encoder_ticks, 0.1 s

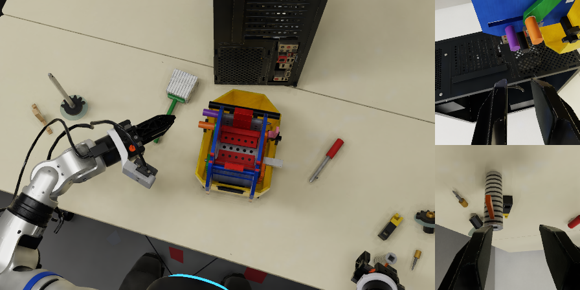R joints -56 -119 91 -37 -60 1 23, 232 -284 86, 60 -14 -79, 26 96 3, 42. L joints -22 65 -7 -3 30 -33 -11, 342 143 191, 74 -65 -15, 1 23 -97, 21. Camera 81 -28 942, 31 10 -95, 30 -96 0
1416,694,3083,1629,1361,2055,2306,42,1799,2785,1968,2009,2392,1676,1928,21

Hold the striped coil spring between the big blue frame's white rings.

1437,696,3120,1640,1330,2102,2304,42,1799,2785,1968,2009,2392,1676,1928,20
